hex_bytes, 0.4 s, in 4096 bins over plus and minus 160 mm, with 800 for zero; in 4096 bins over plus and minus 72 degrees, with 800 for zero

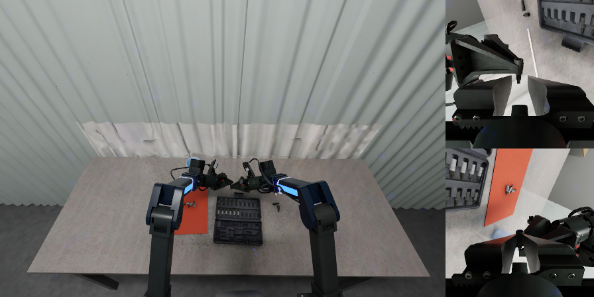R 49 836 510, -87 47 13, -49 -82 -31, 11. L 35 833 529, 86 46 21, -50 84 22, 22. Camera 1016, 0 74 67, 100 0 0

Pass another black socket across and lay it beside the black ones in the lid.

8087FE803802803806FFF8018077F47F7805801FFF
